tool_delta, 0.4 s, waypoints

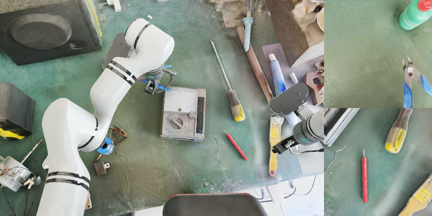R 324 820 135, -3 100 -3, 82 4 57, 22. L -19 835 316, 3 100 9, 40 -10 91, 12. Camera 912, 0 96 28, 100 0 0

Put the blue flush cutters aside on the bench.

R500500500500500500501 L598443503500501486488
